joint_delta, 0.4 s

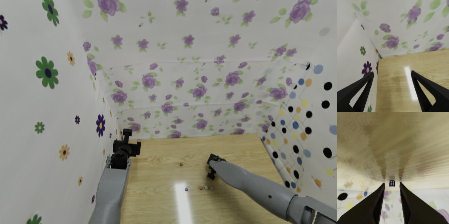R joints -27 -33 66 68 85 -2 53, 588 -250 16, 48 -30 -82, 53 85 0, 35. L joints -5 8 -1 -98 0 41 1, 605 275 209, 79 6 -60, -4 -99 -14, 89. Torso joints -100. Base. Camera 156 60 930, 69 0 -73, 0 -100 0

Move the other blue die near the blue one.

R500501502497501500498474 B500500500
